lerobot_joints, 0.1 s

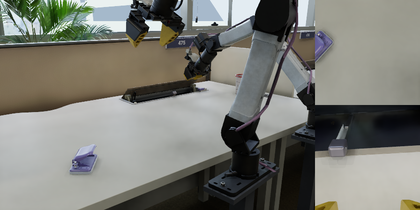R joints -7 136 115 -26 1 1, 618 -309 105, 68 -10 -73, -15 -99 0, 42. L joints 13 77 98 -82 5 12, 277 278 322, 49 2 -87, 0 -100 -2, 94. Camera -340 845 380, 69 -67 -27, -69 -72 0
{"right_j1.pos": -7.2, "right_j2.pos": 135.9, "right_j3.pos": 114.6, "right_j4.pos": -25.6, "right_j5.pos": 1.0, "right_j6.pos": 1.4, "right_grip.pos": 45, "left_j1.pos": 13.0, "left_j2.pos": 76.8, "left_j3.pos": 97.9, "left_j4.pos": -82.3, "left_j5.pos": 5.3, "left_j6.pos": 12.0, "left_grip.pos": 100}

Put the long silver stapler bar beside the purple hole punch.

{"right_j1.pos": -3.5, "right_j2.pos": 138.1, "right_j3.pos": 111.4, "right_j4.pos": -13.8, "right_j5.pos": 3.5, "right_j6.pos": 3.4, "right_grip.pos": 44, "left_j1.pos": 13.0, "left_j2.pos": 76.8, "left_j3.pos": 97.9, "left_j4.pos": -82.3, "left_j5.pos": 5.3, "left_j6.pos": 12.0, "left_grip.pos": 100}
